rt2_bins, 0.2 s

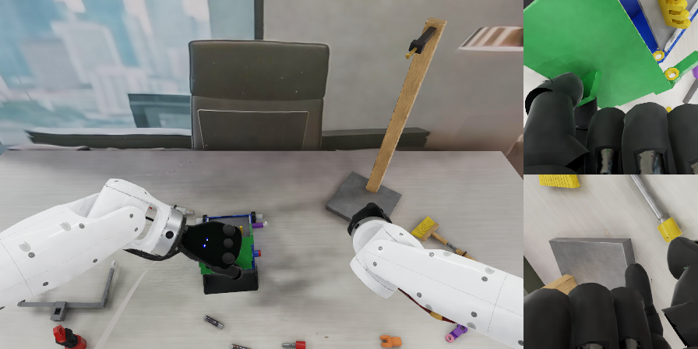R 481 -278 53, -3 -31 -95, -99 14 -1, 24, tips -17 -131 192, -8 -161 191, -19 -117 104, -8 -115 99, 5 -116 88. L 398 50 91, -2 -4 -100, 13 -99 3, 3, tips -7 151 192, -7 157 185, -13 122 113, 1 121 103, 13 122 90. Camera 90 -16 695, 69 -1 -73, -2 -100 0

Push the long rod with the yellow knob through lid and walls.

0 128 128 128 128 128 128 185 128 128 128 128 128 128 128 128 128 128 128 128 128 128 128 128 126 126 134 124 123 255 128 128 128 128 128 128 128 128 128 128 128 128 128 128 128
